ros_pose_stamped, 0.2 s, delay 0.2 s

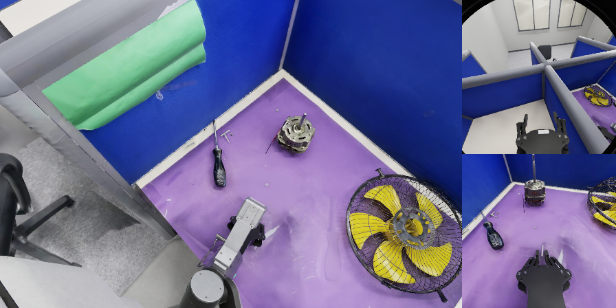R 348 0 12, 77 11 -63, 13 -99 -1, 14. L 470 444 530, 77 -27 -58, -34 -94 -3, 70. Camera 189 -52 748, 31 26 -92, 66 -76 1
right_pose: {position: {x: 0.3484, y: -0.0003, z: 0.0122}, orientation: {x: -0.900, y: -0.057, z: -0.430, w: 0.033}}
right_gripper: {position: 0.0140}
left_pose: {position: {x: 0.4703, y: 0.4438, z: 0.5300}, orientation: {x: 0.873, y: -0.161, z: 0.455, w: 0.069}}
left_gripper: {position: 0.0704}

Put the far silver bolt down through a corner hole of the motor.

right_pose: {position: {x: 0.3475, y: -0.0005, z: 0.0089}, orientation: {x: -0.900, y: -0.060, z: -0.430, w: 0.029}}
right_gripper: {position: 0.0000}
